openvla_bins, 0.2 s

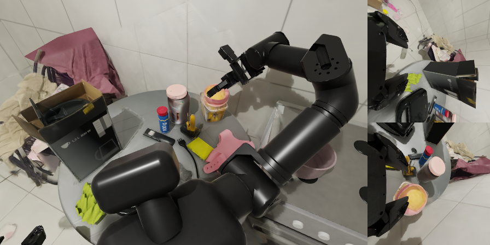R 140 -138 948, -47 32 82, 71 -42 57, 82. L -470 312 579, -25 -18 95, 96 -21 21, 82. Camera 808, -1 -68 -73

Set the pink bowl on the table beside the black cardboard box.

128 128 128 128 128 128 245 128 128 128 128 128 128 255
